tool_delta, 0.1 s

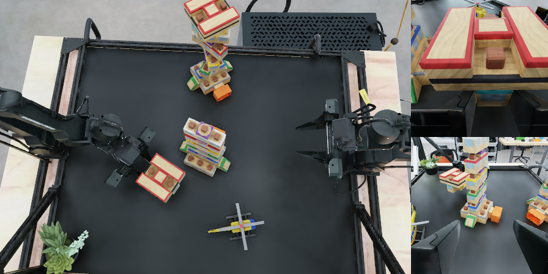R 233 760 214, -94 34 6, 6 1 100, 57. L -156 899 159, 74 45 -50, -56 -1 -83, 31. Camera 959, 0 96 28, 100 0 0

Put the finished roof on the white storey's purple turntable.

R500500500500500500501 L508500488500500501469
